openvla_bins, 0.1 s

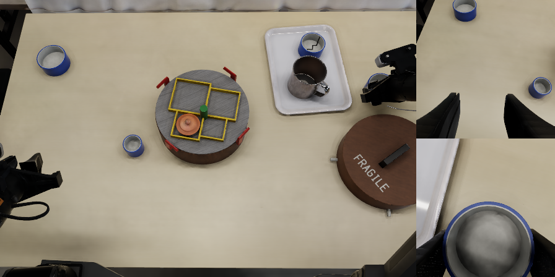R 422 -125 898, -8 -13 99, 96 -29 4, 65. L -321 41 641, -7 -43 90, 99 -10 3, 40. Camera 849, -1 -37 -93

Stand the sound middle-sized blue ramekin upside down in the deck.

120 131 117 132 138 108 139 128 128 128 128 128 128 105
